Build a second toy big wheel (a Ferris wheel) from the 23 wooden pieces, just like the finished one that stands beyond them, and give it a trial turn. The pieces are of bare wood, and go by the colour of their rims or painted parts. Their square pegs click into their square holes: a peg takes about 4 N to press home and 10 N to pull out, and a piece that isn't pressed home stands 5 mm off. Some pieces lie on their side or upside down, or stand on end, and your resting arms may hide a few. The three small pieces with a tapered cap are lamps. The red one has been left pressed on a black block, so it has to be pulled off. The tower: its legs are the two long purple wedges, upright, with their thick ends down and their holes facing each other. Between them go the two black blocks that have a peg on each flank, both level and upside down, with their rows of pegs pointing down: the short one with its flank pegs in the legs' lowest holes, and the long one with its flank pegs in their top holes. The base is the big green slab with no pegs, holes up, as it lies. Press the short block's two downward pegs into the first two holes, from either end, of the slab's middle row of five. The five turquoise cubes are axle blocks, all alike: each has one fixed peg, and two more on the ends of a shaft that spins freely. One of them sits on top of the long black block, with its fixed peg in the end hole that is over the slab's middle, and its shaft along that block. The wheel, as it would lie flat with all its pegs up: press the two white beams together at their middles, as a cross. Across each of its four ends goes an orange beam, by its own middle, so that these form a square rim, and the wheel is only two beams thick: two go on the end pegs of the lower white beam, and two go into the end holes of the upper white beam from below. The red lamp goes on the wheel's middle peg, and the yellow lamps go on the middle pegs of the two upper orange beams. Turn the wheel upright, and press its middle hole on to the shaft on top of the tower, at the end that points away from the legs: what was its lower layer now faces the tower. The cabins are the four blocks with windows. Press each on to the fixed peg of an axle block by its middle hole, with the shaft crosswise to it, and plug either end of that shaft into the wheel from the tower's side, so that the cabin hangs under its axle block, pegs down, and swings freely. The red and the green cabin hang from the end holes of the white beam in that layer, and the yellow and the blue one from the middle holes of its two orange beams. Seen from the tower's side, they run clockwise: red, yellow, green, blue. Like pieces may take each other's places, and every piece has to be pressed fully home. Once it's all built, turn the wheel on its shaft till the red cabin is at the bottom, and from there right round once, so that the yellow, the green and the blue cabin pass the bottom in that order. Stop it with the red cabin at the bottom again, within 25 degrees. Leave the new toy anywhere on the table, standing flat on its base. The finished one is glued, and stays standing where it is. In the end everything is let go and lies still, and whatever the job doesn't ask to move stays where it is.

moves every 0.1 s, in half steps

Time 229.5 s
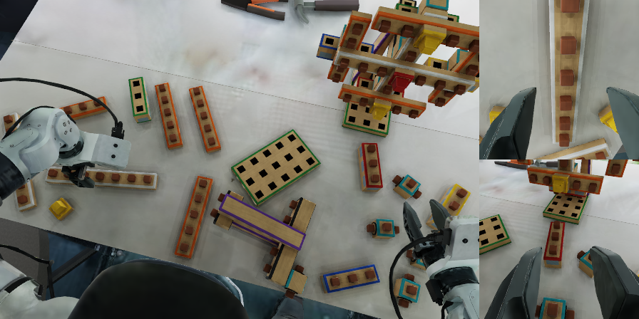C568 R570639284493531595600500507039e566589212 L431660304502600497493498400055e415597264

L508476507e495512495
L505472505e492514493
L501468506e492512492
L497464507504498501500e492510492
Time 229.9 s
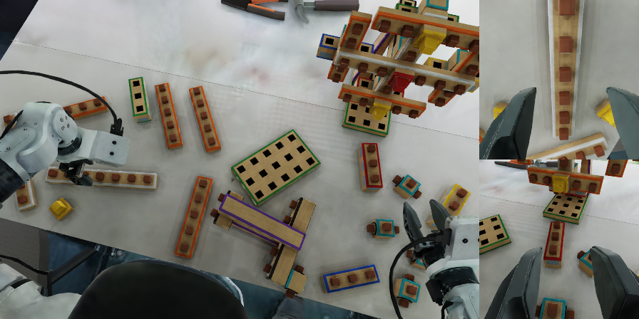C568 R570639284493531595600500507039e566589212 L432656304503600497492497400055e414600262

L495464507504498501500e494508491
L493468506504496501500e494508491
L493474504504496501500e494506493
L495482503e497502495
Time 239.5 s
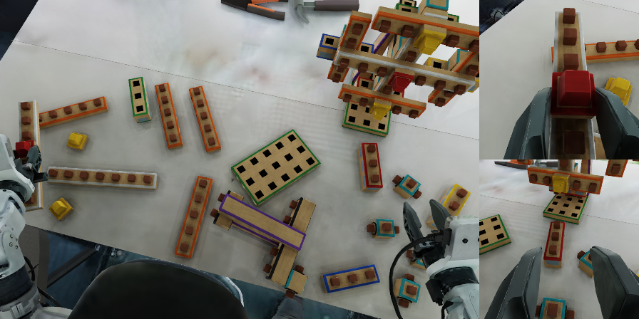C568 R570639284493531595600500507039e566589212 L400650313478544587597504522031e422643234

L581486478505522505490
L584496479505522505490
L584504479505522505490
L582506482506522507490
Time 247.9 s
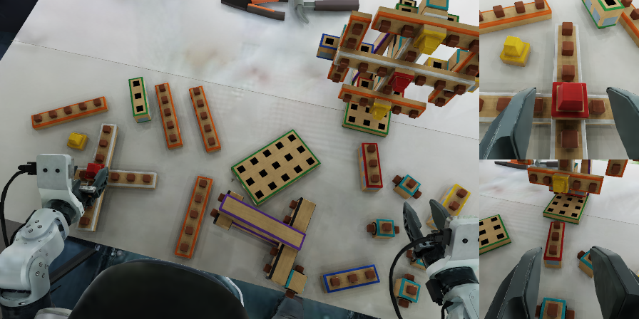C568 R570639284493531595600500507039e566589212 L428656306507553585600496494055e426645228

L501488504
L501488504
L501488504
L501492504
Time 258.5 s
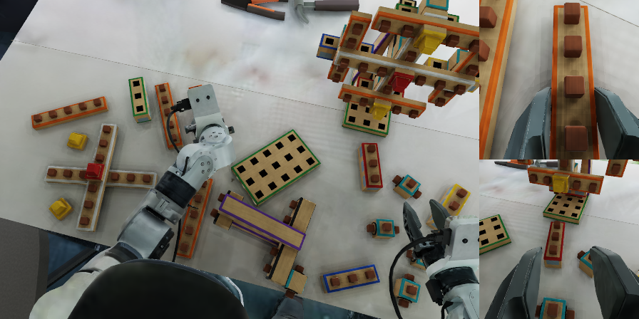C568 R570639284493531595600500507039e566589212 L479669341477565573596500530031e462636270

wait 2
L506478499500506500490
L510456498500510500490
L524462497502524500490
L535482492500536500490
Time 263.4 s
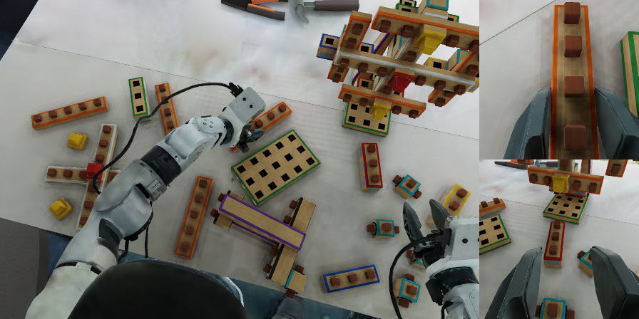C568 R570639284493531595600500507039e566589212 L510669335561566545560499420031e456626278

L500504498
hold
hold
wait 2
L500502500498500500525
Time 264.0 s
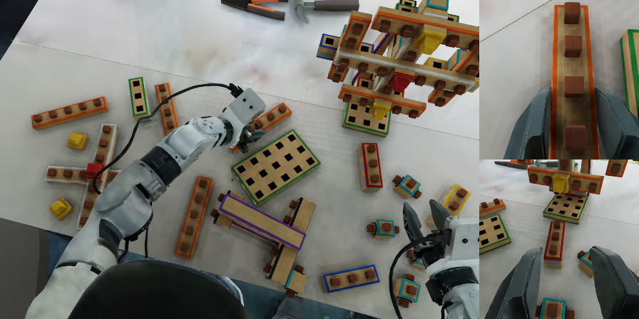C568 R570639284493531595600500507039e566589212 L510669335561566544560498420031e456626278

L500502500498500500525
L500500500500500500521
hold
L500496500
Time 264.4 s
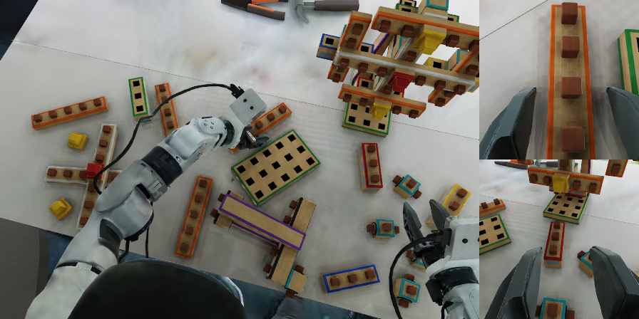C568 R570639284493531595600500507039e566589212 L510669334562566544559498420055e457626278

hold
hold
L496504501
hold
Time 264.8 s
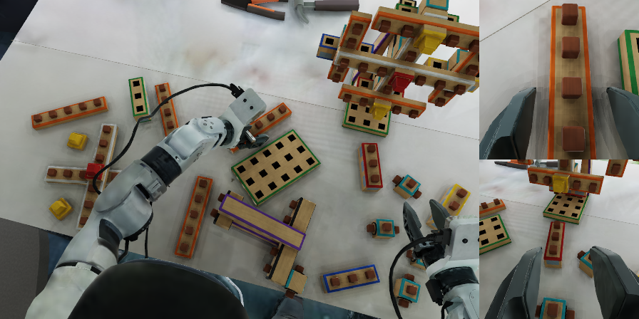C568 R570639283493531595600500507039e566589212 L510669334561566544559498420055e455626278

L479482486
L463460471
L453432453500502498472
L454414442499504496472
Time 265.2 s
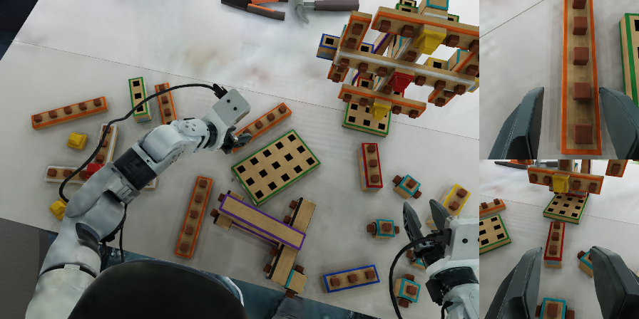C568 R570639283493531595600500507039e566589212 L500663330559567545561500421036e444626277

L443408437499506496484
L440408433499506496500
L442424441499508496500
L445442447499510496500
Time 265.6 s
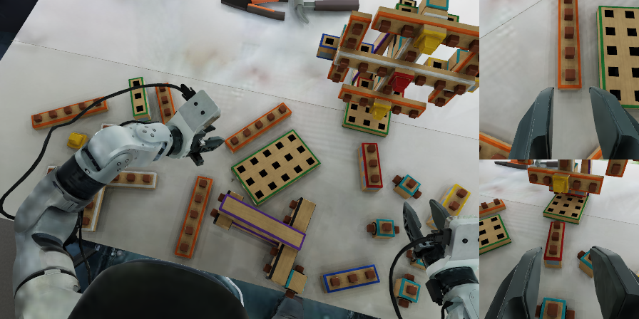C568 R570639283493531595600500507039e566589212 L488650320560568543559500419027e429623273

L444454453499510496500
L466468469499508496500
L464478469499512496500
L451486466498516498500
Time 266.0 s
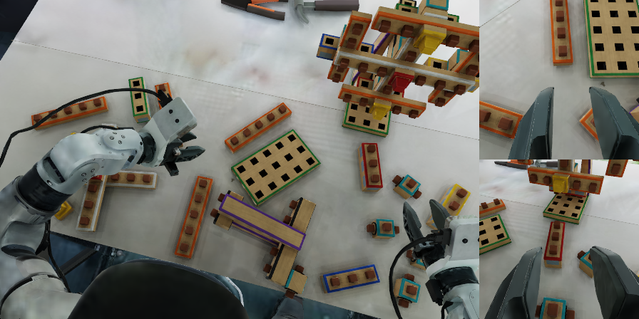C568 R570639283493531595600500507039e566589212 L479647313562569538553498415027e420619267

L433484464500516500500
L460482478503512497500
L460486478505514497500
L451492474504518499500
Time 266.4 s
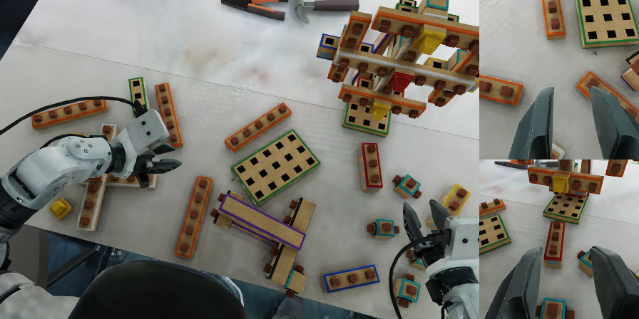C568 R570639283493531595600500507039e566589212 L470647307564570531546497411027e412613259

L432496470505520503500
L460486484506516499500
L458486487508516498500
L447492483506518499500
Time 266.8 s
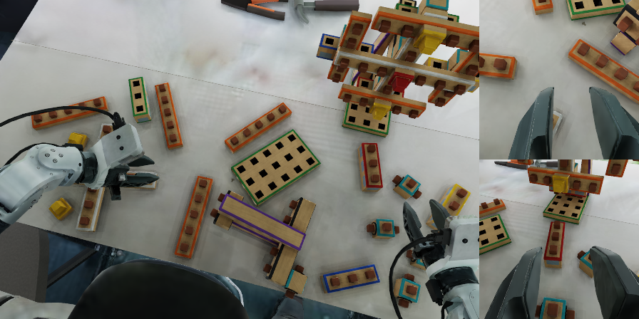C568 R570639283493531595600500507039e566589212 L460649300566571522536496407027e408607251

L429500475505522503500
L457484493512516499500
L454482494513516501500
L444488486511520502500
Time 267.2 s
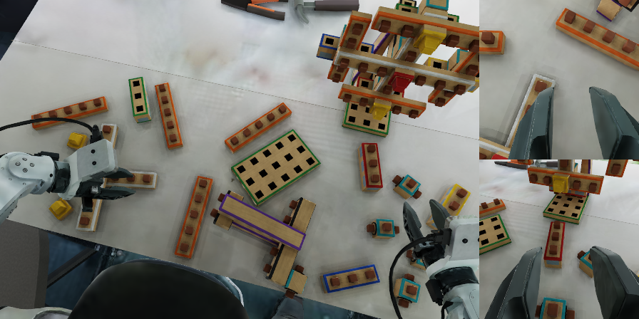C568 R570639283493531595600500507039e566589212 L451650294568572515525497403027e406604245

L425500478507522505500
L446496489507514505500
L443500484503514505500
L437506473501518506500
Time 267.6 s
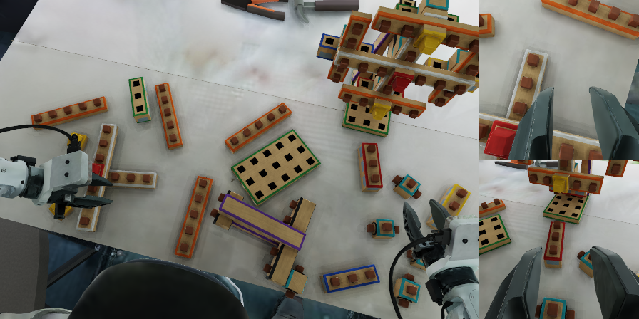C568 R570639283493531595600500507039e566589212 L443650291568572509515499401027e405606241

L425510467501518506500
L441508476501514506500
L449506481501510504500
L454506479499510504500
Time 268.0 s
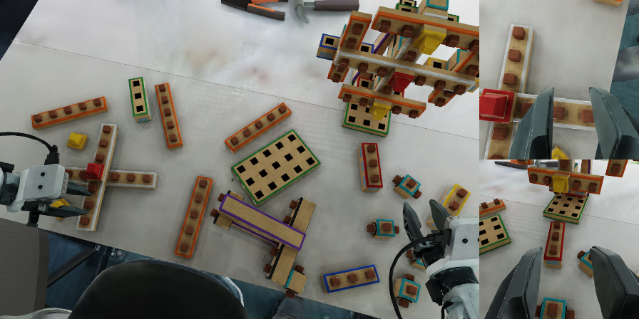C568 R570639283493531595600500507039e566589212 L433652286567574502503500400027e405608239

L456508479499508504500e500486502
L463508482499508504500e501480506
L470504486
L475502491500502500500
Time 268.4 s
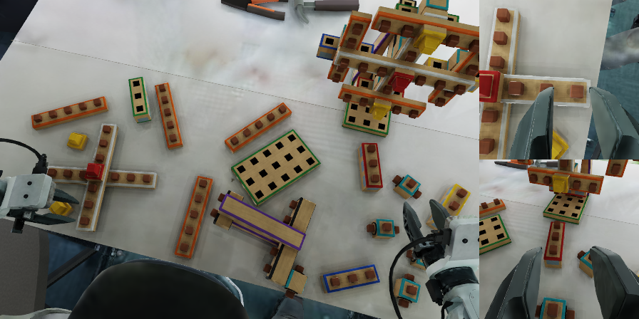C568 R570639283493531595600500507039e566589212 L427653283565576499498500400027e405607239

L477502491498502500500
L477502489498502500500e502486508
L477504489e502484510
L477502489498502500500
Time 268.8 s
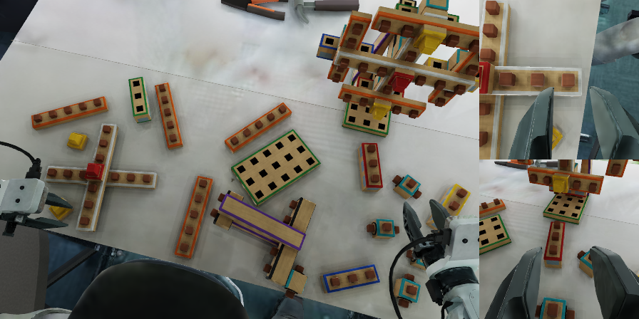C568 R570639283493531595600501507039e566589212 L424653281565576496494499400027e405605241

L485502495
L487500497
L491502496e500490502
L491500498e500490502
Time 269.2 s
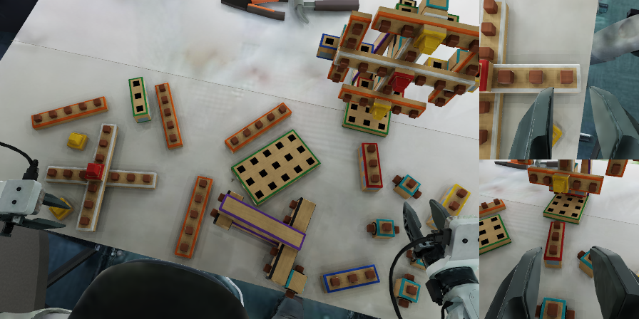C568 R570639284493531595600501507039e566589212 L424654281565576495492499400027e405606241

L494500499
L492500502
L494498501
L496498501
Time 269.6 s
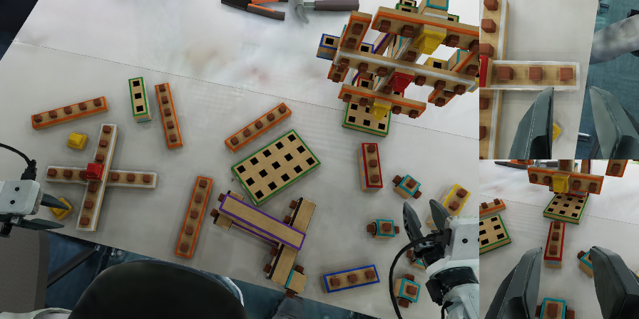C568 R570639283493531595600501507039e566589212 L423654280565576495494499400027e405605241

hold
hold
hold
hold
L509512502
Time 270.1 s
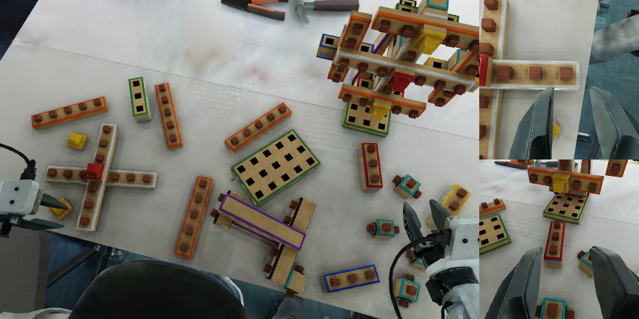C568 R570639283493531595600501507039e566589212 L423654281565576495494499400027e405605241

L515522503
L516530498
L513528493
L512524491e501496506
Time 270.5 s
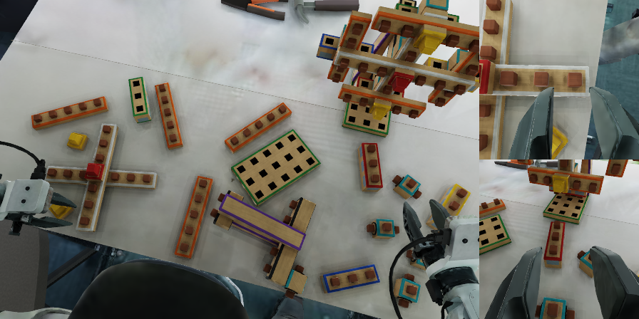C568 R570639283493531595600501507039e566589212 L425656282565576497495501400027e405606242

L512520491e501494506
L512518491
L513516495
L513518495
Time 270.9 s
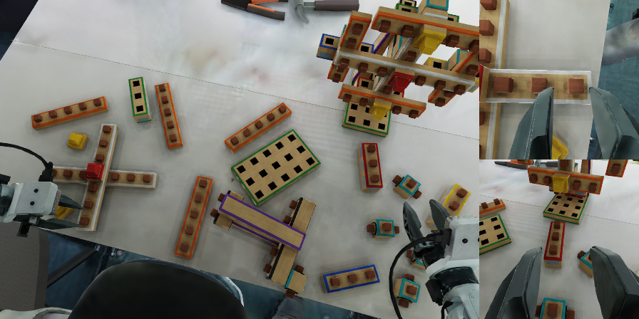C568 R570639283493531595600501507039e566589212 L427659282565576497495500400027e406606243

L510516492
L507512492
L503508493
L501506494498500500473
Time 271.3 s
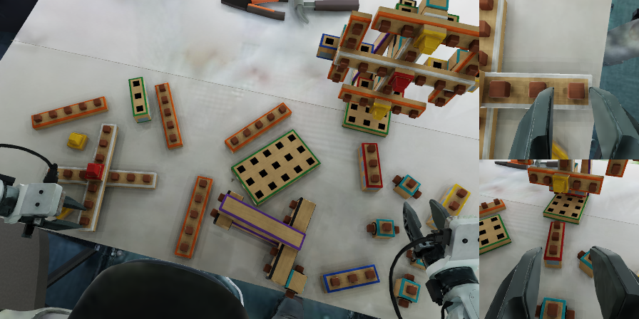C568 R570639283493531595600501507039e566589212 L428660282565576497495500400020e406606243

L501506494498500500473
L501504496498500500488
L501502496498502500489
L501502496498502500489
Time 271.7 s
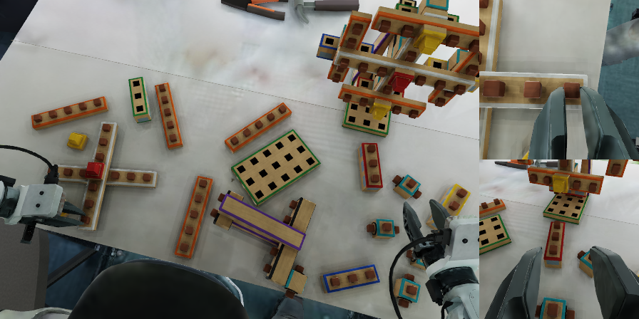C568 R570639283493531595600501507039e566589212 L428661282565576496495500400012e406606243

L502502498500500500489
hold
hold
hold
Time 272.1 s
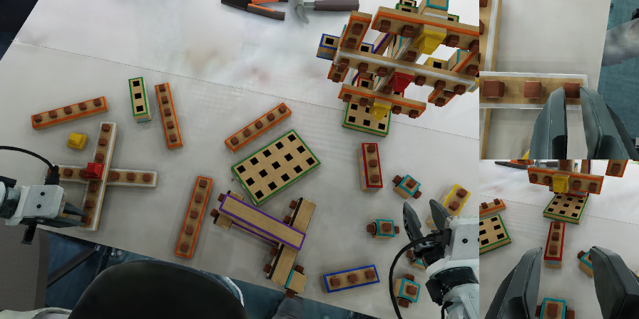C568 R570639283493531595600501507039e566589212 L428661281565576497495500400012e406606243

hold
L508474507502500498490
L514448515505500495490
L535440539513496487490
L555446566524492480490
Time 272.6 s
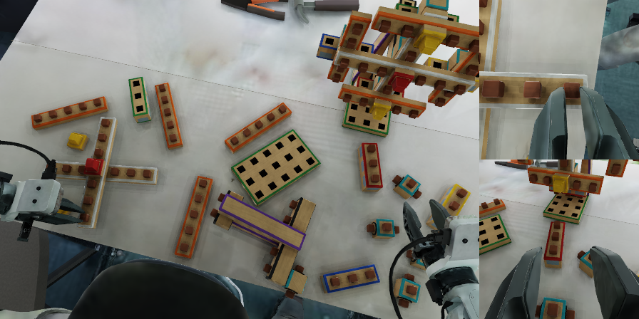C568 R570639283493531595600501507039e566589212 L431655283567574498495501400012e406601243

L563456572526490480490
L559464563522490481490
L556470557518490482490
L556470557518490482490
